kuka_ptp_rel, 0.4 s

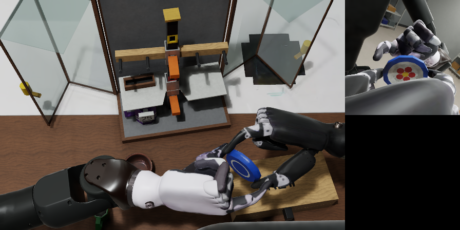R joints -35 -30 10 -9 22 -12 52, 322 -53 256, -66 73 -17, 58 64 49, 61, tips -26 79 166, -28 159 171, -36 102 114, -47 103 106, -63 105 95. L joints -50 36 -60 -22 105 3 33, 330 -49 257, 68 -73 -7, -71 -68 19, 74, tips 14 91 156, 12 181 152, 27 113 100, 43 111 100, 65 111 101. Camera 97 54 858, 46 0 -89, 1 -100 0

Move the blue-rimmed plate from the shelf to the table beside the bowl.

R: PTP_REL {A1 -0.01, A2 -0.03, A3 -0.04, A4 -0.03, A5 0.02, A6 -0.01, A7 0.05}
R: GRIP(44.8)
L: PTP_REL {A1 1.40, A2 2.54, A3 0.18, A4 -3.64, A5 0.11, A6 0.16, A7 -0.94}
L: GRIP(79.3)
